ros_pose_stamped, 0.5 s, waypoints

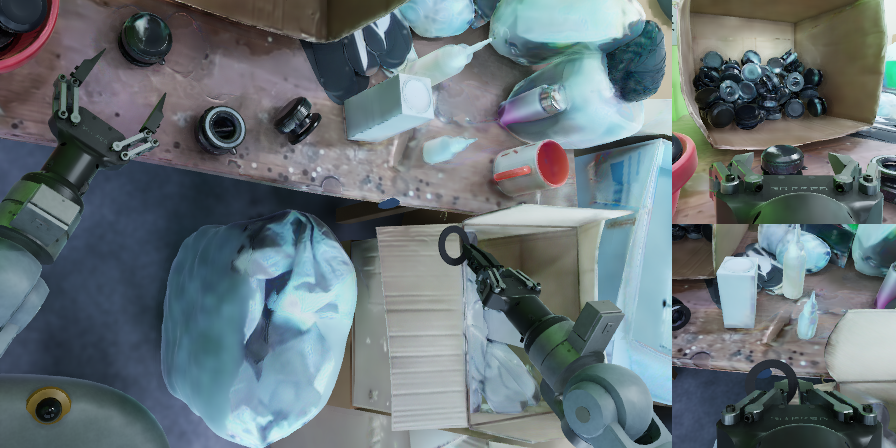R 428 -446 113, 68 11 -73, 16 -99 1, 11. L 564 53 64, 91 -39 -14, -39 -92 -1, 82. Camera 255 240 858, 19 -51 -84, 8 -84 53
right_pose: {position: {x: 0.4280, y: -0.4463, z: 0.1127}, orientation: {x: -0.926, y: -0.075, z: -0.369, w: 0.027}}
right_gripper: {position: 0.0106}
left_pose: {position: {x: 0.5643, y: 0.0526, z: 0.0643}, orientation: {x: 0.738, y: -0.154, z: 0.644, w: 0.130}}
left_gripper: {position: 0.0820}

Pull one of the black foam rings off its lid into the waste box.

right_pose: {position: {x: 0.3829, y: -0.5749, z: 0.1068}, orientation: {x: -0.927, y: 0.013, z: -0.375, w: -0.006}}
right_gripper: {position: 0.0000}
left_pose: {position: {x: 0.5746, y: 0.0585, z: 0.0535}, orientation: {x: 0.733, y: -0.136, z: 0.655, w: 0.121}}
left_gripper: {position: 0.0826}
